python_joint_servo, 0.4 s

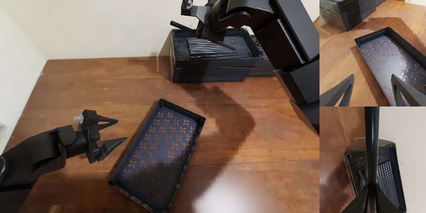R joints -51 24 37 -91 -33 45 77, 651 -101 254, 56 28 -78, 83 -20 52, 10. L joints -19 -35 -2 125 39 -37 -42, 364 146 148, 46 -73 -50, -85 -53 0, 60. Torso joints 60. Base. Camera 221 28 537, 49 0 -87, -1 -100 0
right.servo_j([-0.890, 0.422, 0.641, -1.587, -0.571, 0.779, 1.339])
right.gripper.move(0.010)
left.servo_j([-0.332, -0.612, -0.031, 2.177, 0.687, -0.643, -0.725])
left.gripper.move(0.060)
torso.move(0.060)
base.move(0.000, 0.000, 0.000)

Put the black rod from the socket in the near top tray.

right.servo_j([-1.022, 0.464, 0.790, -1.378, -0.492, 0.905, 1.228])
right.gripper.move(0.000)
left.servo_j([-0.334, -0.612, -0.031, 2.178, 0.690, -0.642, -0.725])
